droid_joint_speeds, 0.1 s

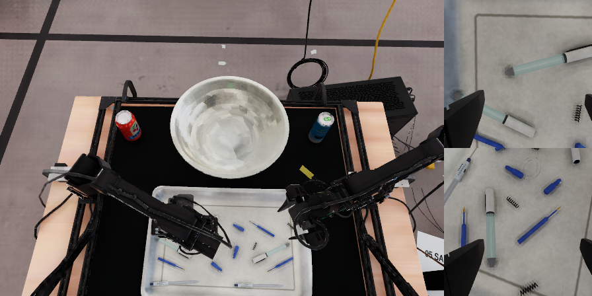R joints 24 65 33 -16 3 3, -118 -173 103, -22 64 -74, 94 34 1, 80. L joints -26 117 98 -78 -11 -117, -128 118 99, 23 2 -97, 1 -100 -2, 80. Camera -307 12 1024, 43 1 -90, 2 -100 0

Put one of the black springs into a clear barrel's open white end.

[0.03, 0.08, 0.03, -0.02, -0.04, -0.04, 0.00, 0.00, 0.00, 0.00, 0.00, 0.00, 0.00, 0.00]
